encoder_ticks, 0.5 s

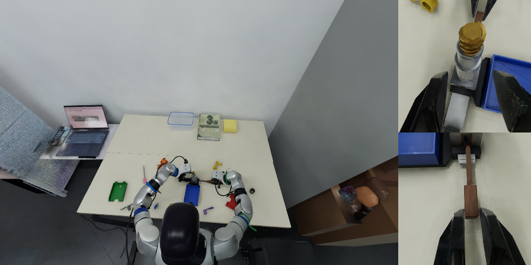R joints -55 -43 44 43 21 -2 69, 342 -114 30, 9 70 -71, 99 -13 0, 11. L joints -67 38 -48 21 -28 33 -58, 348 14 90, 9 -70 -71, -99 -13 1, 41. Camera -48 -63 1021, 62 3 -79, 2 -100 -2
1426,1560,2552,2538,2290,2025,2832,11,1286,2486,1499,2286,1730,2420,1384,41

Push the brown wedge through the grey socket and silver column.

1426,1559,2552,2538,2290,2025,2832,0,1291,2450,1489,2315,1743,2406,1410,40
